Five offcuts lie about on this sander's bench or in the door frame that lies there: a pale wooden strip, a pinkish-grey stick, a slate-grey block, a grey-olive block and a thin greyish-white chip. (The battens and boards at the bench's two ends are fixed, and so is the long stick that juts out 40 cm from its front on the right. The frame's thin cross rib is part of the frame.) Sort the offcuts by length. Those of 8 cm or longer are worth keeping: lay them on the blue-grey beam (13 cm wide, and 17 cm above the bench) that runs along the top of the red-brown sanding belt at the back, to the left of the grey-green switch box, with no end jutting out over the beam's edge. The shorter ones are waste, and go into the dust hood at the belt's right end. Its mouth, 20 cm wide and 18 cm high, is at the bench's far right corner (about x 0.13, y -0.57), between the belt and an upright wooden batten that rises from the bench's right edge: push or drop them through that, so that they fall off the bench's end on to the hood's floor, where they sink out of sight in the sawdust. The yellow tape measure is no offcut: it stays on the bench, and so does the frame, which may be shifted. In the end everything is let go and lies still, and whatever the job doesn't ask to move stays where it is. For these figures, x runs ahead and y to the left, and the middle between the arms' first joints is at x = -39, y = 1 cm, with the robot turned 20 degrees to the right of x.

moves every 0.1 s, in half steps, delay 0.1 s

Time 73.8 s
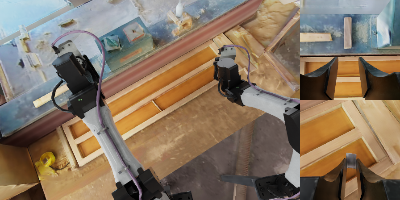C571 R566713364506546589600491498017 L431659329460558571587500549038

R531464582528504504490
R528464583528502504490
R535462594531504503490
R530464578526502504490
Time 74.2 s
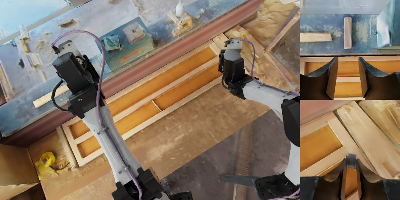C571 R573713374511539591599492491017 L431659329460558571587500549038

R533464577527504502490
R533464581529502502490
R539464594531504503490
R533468577527502502490
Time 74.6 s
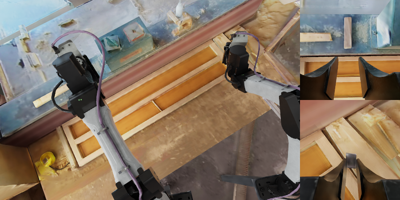C571 R580712384515532593599494486017 L431659329460558571587500549038

R536468574525502501490
R535464577527502502490
R541462588530504501490
R535466571525502501490
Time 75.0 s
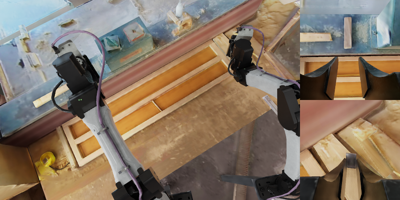C571 R589711396520525595598496480017 L431659329460558571587500549038

R542474565522502500490
R545474568522500500490
R548474576522500498490
R558480573520500499490
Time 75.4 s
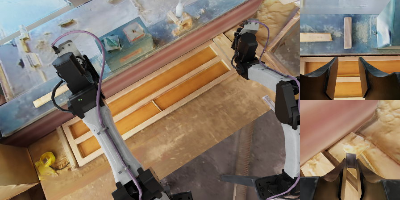C571 R595711404524520595597498476017 L431659329460558571587500549038

R564486569516498497490
R553488558514496497490
R550496553510494497490
R544504547504494495490
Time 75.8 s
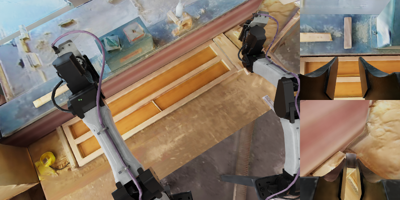C571 R606709414527513595596501473017 L431659329460558571587500549038

R539508545502492494490
R532510535500492496490
R525512529500492496490
R519510524500494496490
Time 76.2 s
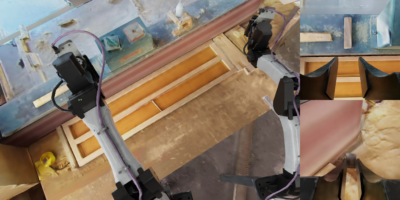C571 R614709420527512596596501473017 L431659329460558571587500549038

R516508521501494496490
R514508518501494496490
R514508518502494494490
R516506519502494494490
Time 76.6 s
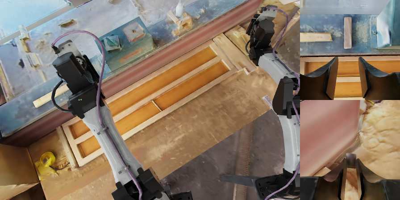C571 R616710422526512596596501473017 L431659329460558571587500549038

R519504518502494494490
R517504517501496496490
R510504512501496496490
R505504508501496496490
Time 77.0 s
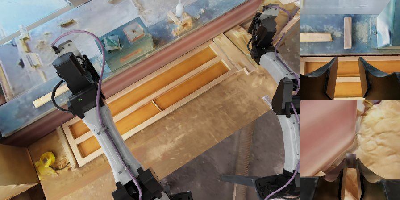C571 R619710424527512596596501473017 L431659329460558571587500549038

R502506505501494496490
R502504507501494496490
R502504507502494494490
R502502507502496494490
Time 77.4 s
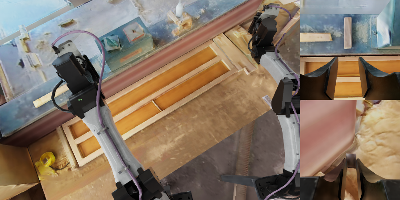C571 R618711424526512596597501474017 L431659329460558571587500549038

R502500505503496497490
R503498503
R501492503
R501492503
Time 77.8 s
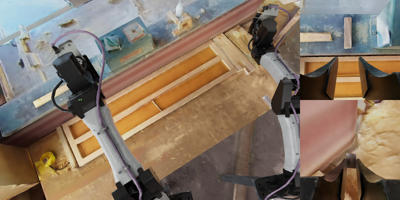C571 R619712424524513596597500475017 L431659329460558571587500549038

R499492502
R497490501
R499492502
R499494502
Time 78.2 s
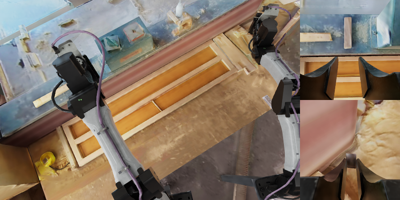C571 R619712425524512596597499476017 L431659329460558571587500549038

hold
hold
hold
hold
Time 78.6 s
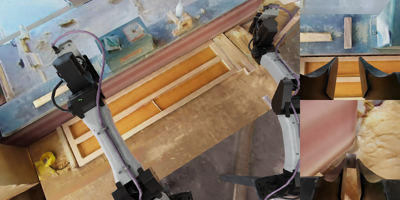C571 R619711425524511596597500476017 L431659329460558571587500549038

hold
R498500499500500500514
R498500499500500500514
R500498500498500499512
hold
R477494483
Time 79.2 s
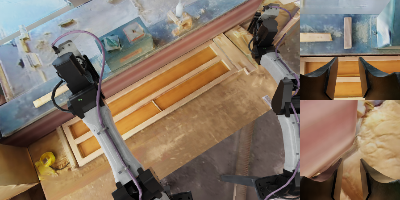C571 R619711425524511596597500476030 L431659329460558571587500549038

R454492468
R437488451
R421442449506502500500
R408414448511500500500
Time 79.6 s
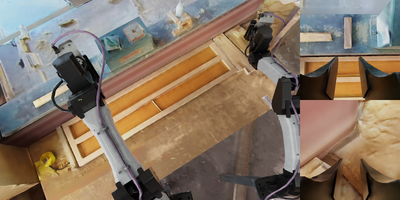C571 R616719420524516596597498476030 L431659329460558571587500549038

R431420463511502500500
R446418462512504502500
R462412464512508502500
R472406462512510502500
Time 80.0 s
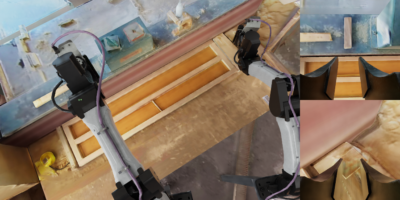C571 R601719413520516597598497480030 L431659329460558571587500549038

R472400466514508503500
R474406473514506503500
R472394472511506504500
R477380470511506504500
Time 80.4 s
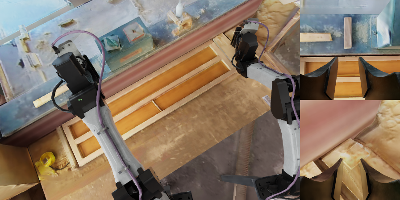C571 R596714408522515596598496479030 L431659329460558571587500549038

R486390474509506504500
R494406481509506504500
R502434484505506504500
R504458484501506503500
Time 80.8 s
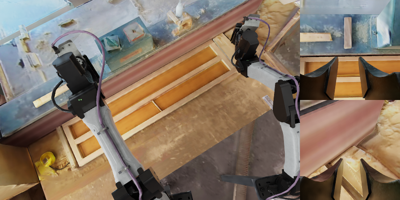C571 R594705407522511597598498478030 L431659329460558571587500549038

R504462484501506503500
R504460484501506503500
R502460488
R498460493
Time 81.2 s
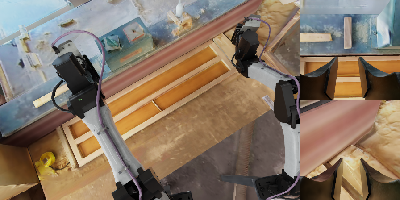C571 R595703406524511596597498476030 L431659329460558571587500549038

R497474497
R499498497
R499516497
R501520498
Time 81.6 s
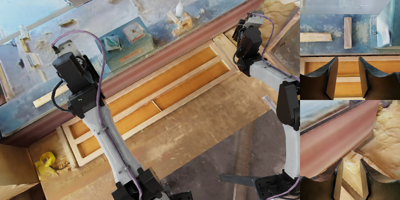C571 R594698406525509596597500475030 L431659329460558571587500549038

R500516500
R500512500
R500510500
R500510500
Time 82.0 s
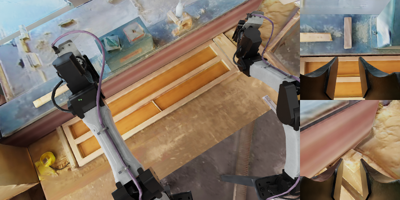C571 R594699405525510596597499475030 L431659329460558571587500549038

R499510502
R499508502
R499506502
R499506502
